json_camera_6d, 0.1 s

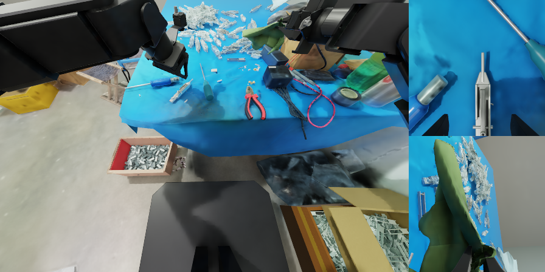R 209 -303 311, -52 -62 58, 10 -72 -68, 9. L -85 -212 384, 24 12 96, 85 46 -27, 49. Base. Camera 306, -1 -48 -88
{"right": {"position": [0.209, -0.303, 0.311], "rotation": [-0.848, 0.298, -0.437, 0.098, -0.723, -0.683], "gripper": 0.009}, "left": {"position": [-0.085, -0.212, 0.384], "rotation": [0.475, -0.880, -0.010, 0.846, 0.460, -0.269], "gripper": 0.049}, "base": [0.000, 0.000, 0.000]}

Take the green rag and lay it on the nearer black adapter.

{"right": {"position": [0.220, -0.302, 0.312], "rotation": [-0.847, 0.177, -0.501, 0.188, -0.782, -0.594], "gripper": 0.000}, "left": {"position": [-0.085, -0.210, 0.385], "rotation": [0.478, -0.878, -0.009, 0.845, 0.462, -0.270], "gripper": 0.050}, "base": [0.000, 0.000, -0.001]}
